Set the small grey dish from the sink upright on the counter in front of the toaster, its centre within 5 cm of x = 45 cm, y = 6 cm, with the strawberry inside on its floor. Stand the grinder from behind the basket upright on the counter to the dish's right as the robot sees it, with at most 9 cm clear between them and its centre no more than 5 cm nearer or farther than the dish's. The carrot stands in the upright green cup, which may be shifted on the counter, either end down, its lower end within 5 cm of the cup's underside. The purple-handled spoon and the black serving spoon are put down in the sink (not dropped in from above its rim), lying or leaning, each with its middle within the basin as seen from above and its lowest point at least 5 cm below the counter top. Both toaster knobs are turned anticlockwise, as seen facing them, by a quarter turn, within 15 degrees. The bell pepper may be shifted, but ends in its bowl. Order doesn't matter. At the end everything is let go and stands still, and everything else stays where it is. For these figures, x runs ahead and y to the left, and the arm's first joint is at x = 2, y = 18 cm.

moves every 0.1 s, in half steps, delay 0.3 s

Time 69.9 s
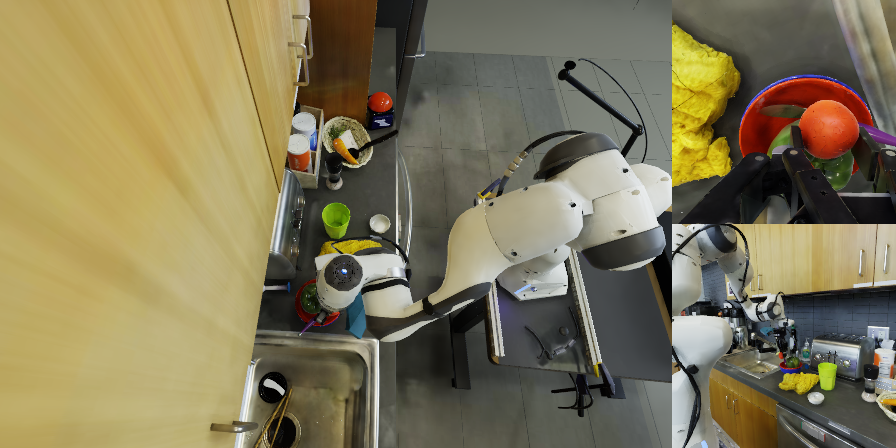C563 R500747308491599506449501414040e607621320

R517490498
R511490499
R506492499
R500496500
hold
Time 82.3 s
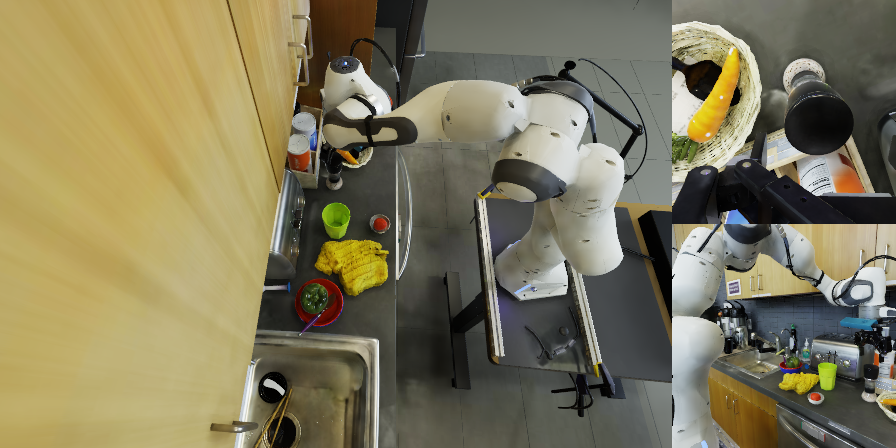C563 R501732424493600503452500412087e593625351

R497530503
R495536503
R491536505
R488534506
R488526506
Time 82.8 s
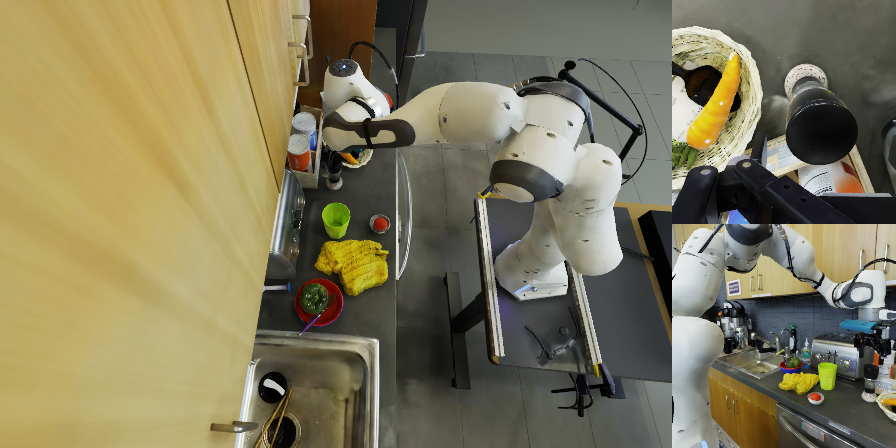C563 R502736424496600503453501412087e592626351

R486524504501500506500
R486520504499500507500
R485520503499500507500
R486522504499500507500
R486522504501498508500
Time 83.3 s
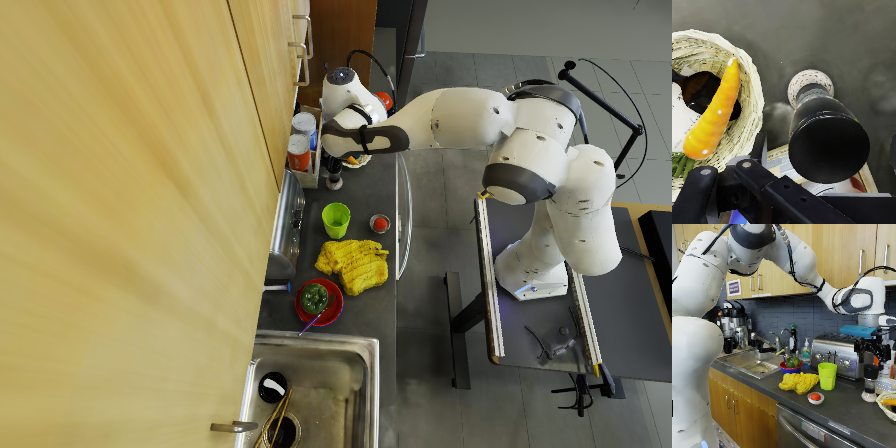C563 R502740424497600503452502412087e590628352

R486520504501498508500
R487514503501498508500
R490508502499498507500
R490504502499498507500
R490502502499496507500
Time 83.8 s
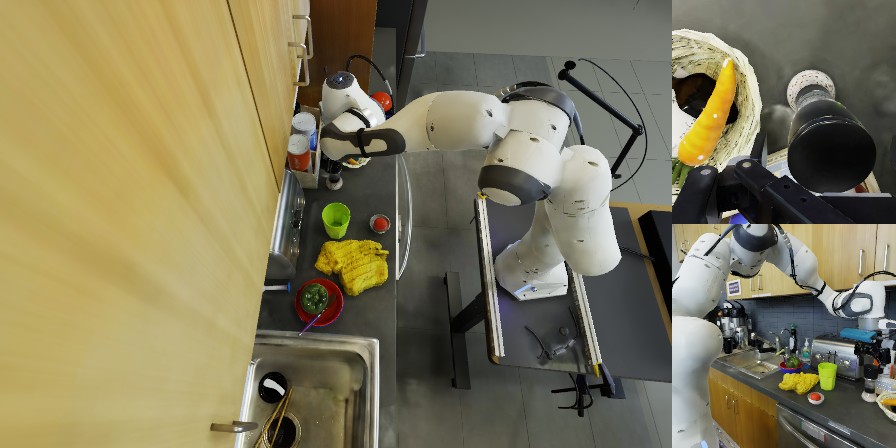C563 R501744424497600504451502413087e588630352

R490502502499496507500
R493502502501496506500
R496502502
hold
R501502498
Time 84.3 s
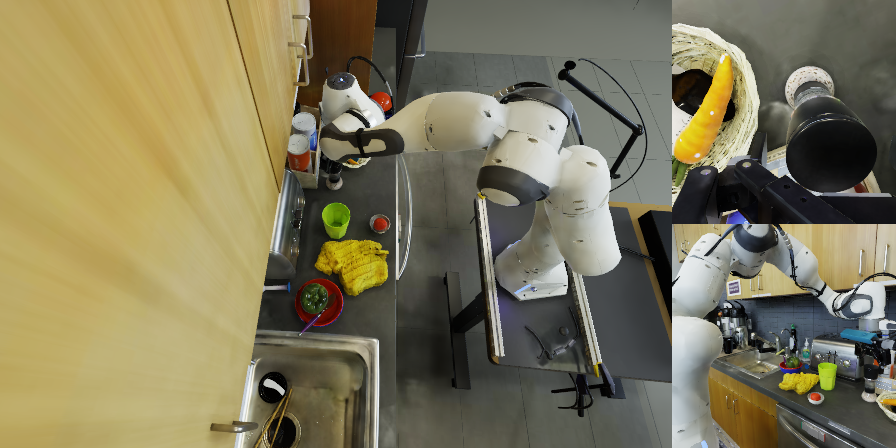C563 R500744425495600503452500412087e588630352

R504502498
R504502498
R503500497
hold
hold
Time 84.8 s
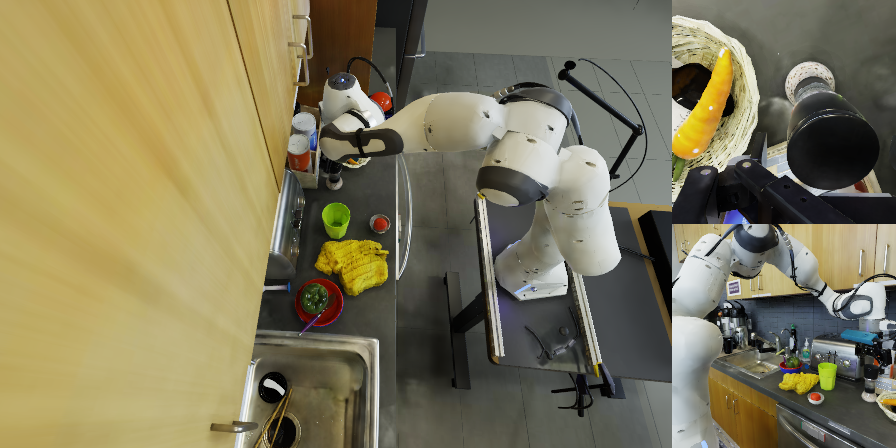C563 R500744425494600504453500412087e588630352

hold
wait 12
R503500500500502500460
R503500500500502500460
R503500500500502500460
R502500501500502500460
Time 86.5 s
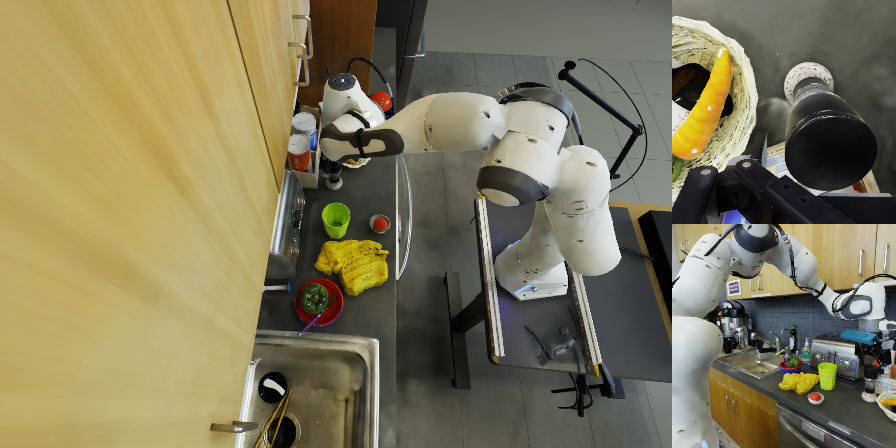C563 R500744425494600504453500412083e588630352

R502500501500502500460
R500500500500502500460
R500500500500500500460
R500500500500500500460
hold
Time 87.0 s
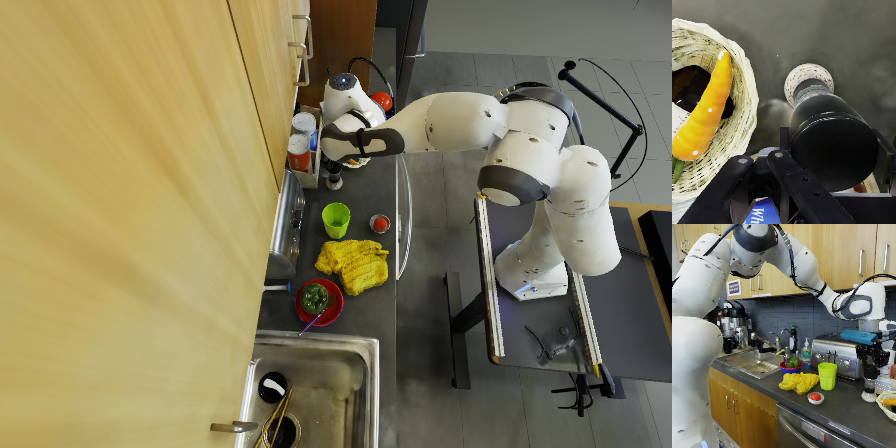C563 R500744425494600503453500412056e588629352

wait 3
R500470500
R500440500
R500412500
R503392500
R506412499
R506440502
R507470503499500494490
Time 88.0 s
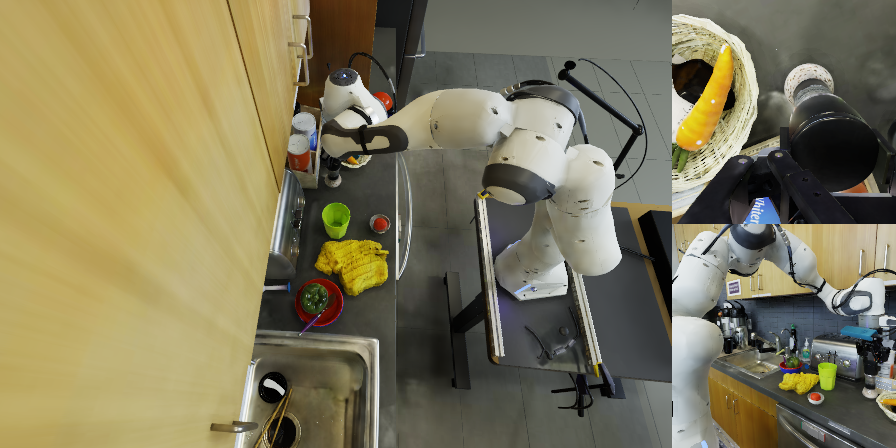C563 R499737424492600504452500412056e591627352

R506488505501500493490
R506494505502500491490
R503494505503498493490
R499492507502498494490
R497494507
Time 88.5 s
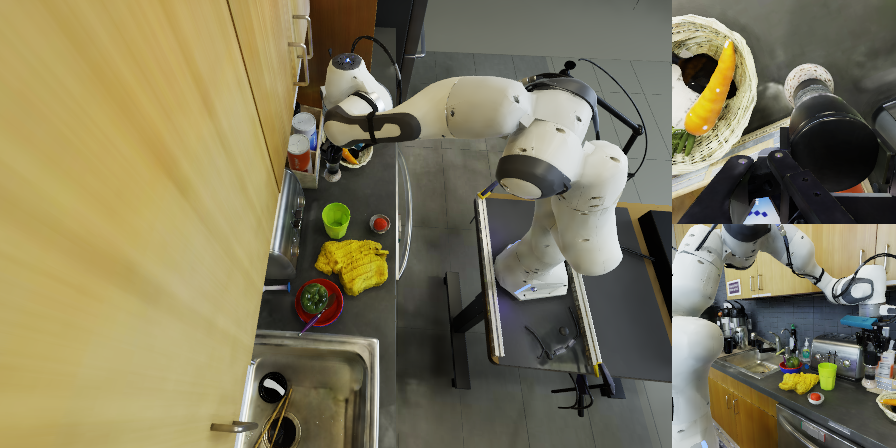C563 R500730424491600502452498412056e595624352

R497496507
R497500507
R498504506
R499506504
R499506504
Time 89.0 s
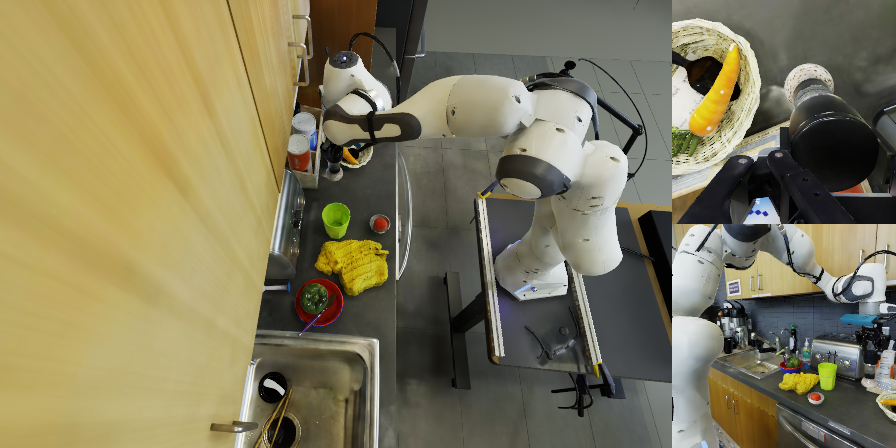C563 R500728424494600503453499412056e595624352

R500504503
hold
hold
hold
hold
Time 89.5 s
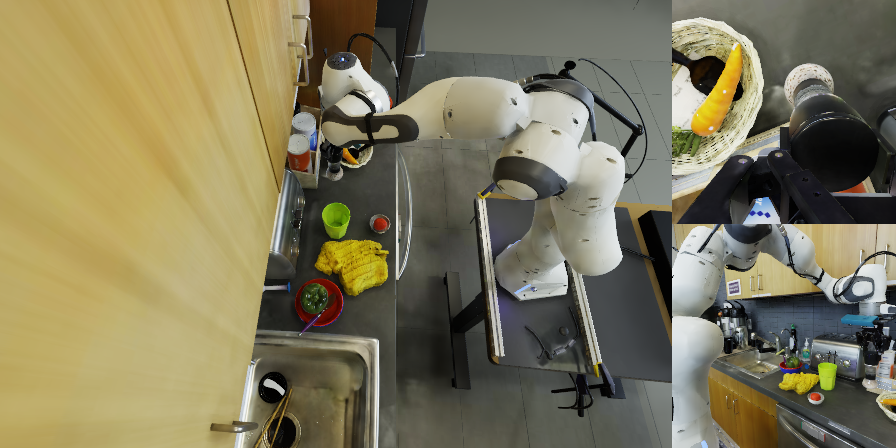C563 R500729425495600504453501412056e594625352

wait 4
R521498486497504503490
R545496477495506503490
R569500469493512505490
R587504460493514505490
R594506450494516508490
R596510442494516508490
R597512437495518506490
